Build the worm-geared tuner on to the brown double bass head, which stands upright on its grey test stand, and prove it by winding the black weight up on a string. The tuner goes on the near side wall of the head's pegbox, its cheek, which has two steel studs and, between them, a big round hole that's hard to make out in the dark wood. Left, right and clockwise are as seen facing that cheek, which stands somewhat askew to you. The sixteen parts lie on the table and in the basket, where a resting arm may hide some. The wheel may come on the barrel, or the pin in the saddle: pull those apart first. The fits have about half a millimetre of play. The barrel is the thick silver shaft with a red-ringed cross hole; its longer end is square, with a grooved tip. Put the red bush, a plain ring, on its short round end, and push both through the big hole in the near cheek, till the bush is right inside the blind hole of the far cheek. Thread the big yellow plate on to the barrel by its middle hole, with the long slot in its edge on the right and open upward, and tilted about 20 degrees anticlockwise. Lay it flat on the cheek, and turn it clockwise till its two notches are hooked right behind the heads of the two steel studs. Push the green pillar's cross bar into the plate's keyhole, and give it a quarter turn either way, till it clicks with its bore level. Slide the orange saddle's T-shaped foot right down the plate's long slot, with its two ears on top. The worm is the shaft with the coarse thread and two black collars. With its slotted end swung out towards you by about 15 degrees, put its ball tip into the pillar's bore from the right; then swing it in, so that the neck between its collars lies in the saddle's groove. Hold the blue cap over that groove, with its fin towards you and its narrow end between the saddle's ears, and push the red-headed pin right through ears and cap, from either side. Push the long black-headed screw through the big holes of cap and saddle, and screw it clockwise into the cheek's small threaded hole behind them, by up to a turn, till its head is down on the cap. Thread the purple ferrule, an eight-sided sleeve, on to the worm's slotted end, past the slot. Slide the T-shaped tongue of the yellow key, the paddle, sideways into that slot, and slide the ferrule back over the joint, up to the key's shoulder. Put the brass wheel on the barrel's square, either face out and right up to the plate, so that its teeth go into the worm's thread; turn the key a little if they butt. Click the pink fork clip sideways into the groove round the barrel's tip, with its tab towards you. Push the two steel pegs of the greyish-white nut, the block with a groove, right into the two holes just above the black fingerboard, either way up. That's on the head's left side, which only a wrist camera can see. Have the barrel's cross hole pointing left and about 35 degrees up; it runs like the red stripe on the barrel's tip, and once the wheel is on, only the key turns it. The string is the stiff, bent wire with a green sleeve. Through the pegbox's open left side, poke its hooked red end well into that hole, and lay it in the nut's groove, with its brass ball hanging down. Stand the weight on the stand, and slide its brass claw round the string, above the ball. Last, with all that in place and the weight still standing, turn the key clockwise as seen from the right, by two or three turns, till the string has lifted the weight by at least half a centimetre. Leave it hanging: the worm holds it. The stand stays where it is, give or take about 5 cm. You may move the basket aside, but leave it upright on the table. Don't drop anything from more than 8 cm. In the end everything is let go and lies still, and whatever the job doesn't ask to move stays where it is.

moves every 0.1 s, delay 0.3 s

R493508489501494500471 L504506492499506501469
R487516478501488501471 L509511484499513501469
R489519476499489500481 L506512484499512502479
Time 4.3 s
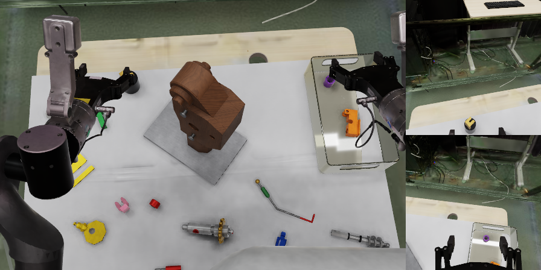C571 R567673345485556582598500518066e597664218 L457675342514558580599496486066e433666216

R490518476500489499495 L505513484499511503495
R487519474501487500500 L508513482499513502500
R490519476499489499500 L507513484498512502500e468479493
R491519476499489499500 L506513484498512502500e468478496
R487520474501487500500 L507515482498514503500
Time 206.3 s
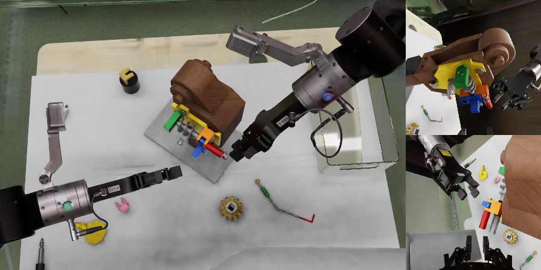C571 R513672302433565464516560579017e612588284 L486681295593524528530406482035e394631212

R505500485511491510500 L488503488509509515500
R505500485510490511500e514511488 L488504489509509514500e492474504
R506501485510490511500e513512488 L488505488508509514500e493474506
R504500486510491511500 L487505490509510514500
R504499486511491510500 L487506489509511514500
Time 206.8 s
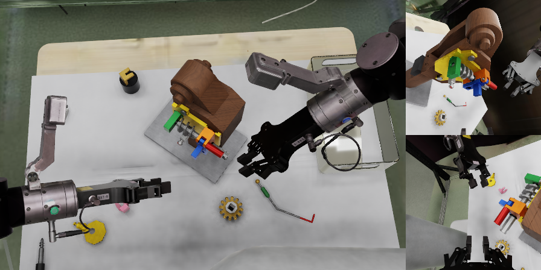C571 R517672295427558464488540591017e620591278 L480682289587546519550423460035e388615216

R505500486511491510500 L487506489509511513500
R506500485511490510500 L486508488509511513500
R506501485510490510500 L487507490508510511500e502506485
R505501486510490511500 L487505491508510511500
R506501486511491510500 L487505492509512511500
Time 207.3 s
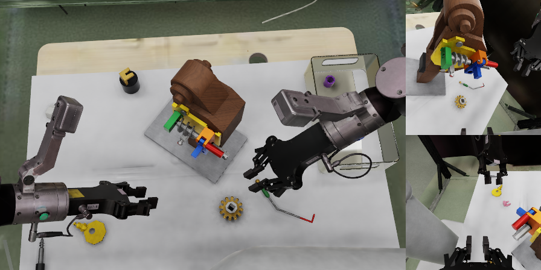C571 R519672289423552463468518593017e624595274 L474684285577562513556444439035e386606217

R507501486511491510500 L488505492509512510500
R505501486510491510500 L487506492509512509500
R505502486510491510500 L487506492508512509500
R503501492506495506500e504509494 L486507493508513509500
R501500498e503506496 L486507492509514509500
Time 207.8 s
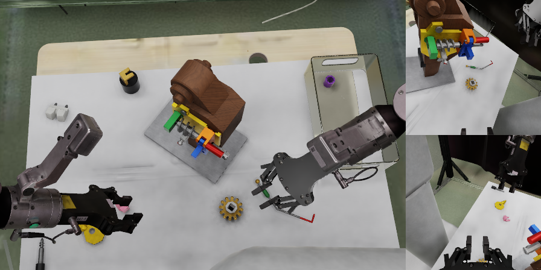C571 R522672282421545459450491586017e627598270 L467687281566574509549466420035e387608211

L486507492508513508500
L487506492508513507500
L486507492508515507500
L486507491507515507500
L485507492506515507500
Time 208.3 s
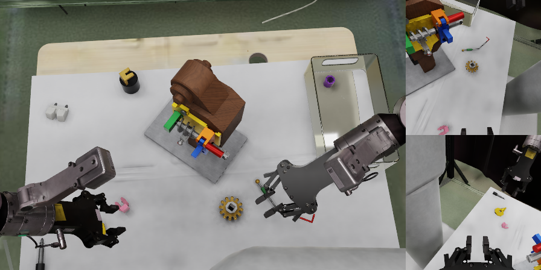C571 R523673280420543458447484584017e628600269 L460690277555583506530487405035e387608208

L485507492506515507500
L485508492507515507500
L486507492506516506500
L485507491505516505500
L484508492505516505500
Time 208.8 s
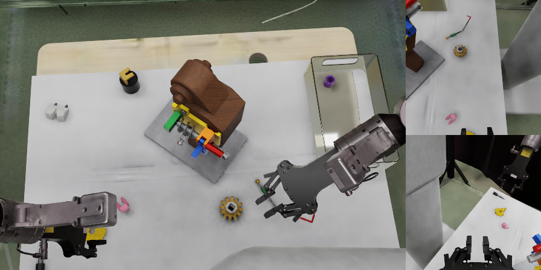C571 R523673280420543458447484583017e628600269 L452694273545589503502503400035e388607205

L483508492505516506500
L483508493505516506500e502504493
L484508493504516505500e502504494
L484508494504516504500
L483508493503517504500
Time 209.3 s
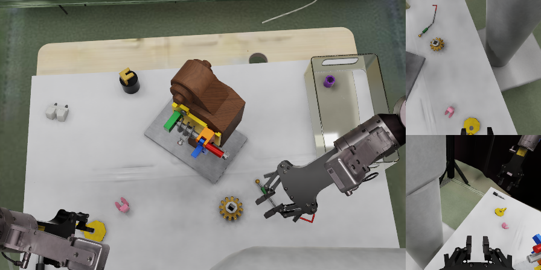C571 R523673280420543458447484583017e628600269 L445697269536593499469511405035e389606203

L483509492503517505500
L482509493503517505500
L483509493503517504500
L482510494502517505500
L483510493502517505500
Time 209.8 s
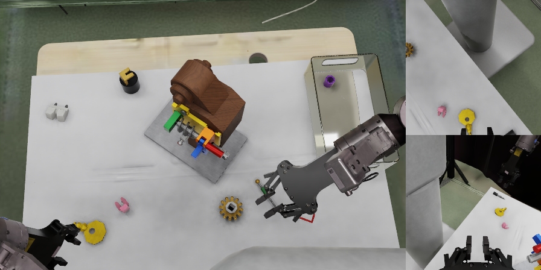C571 R523673280420543458447484583017e628600269 L437701265528596495440514421035e389607201

L483511494502517504500e501505498
L483511494501517504500e501507498
L482512497502517504500
L482512497502517504500
L481514497501517505500
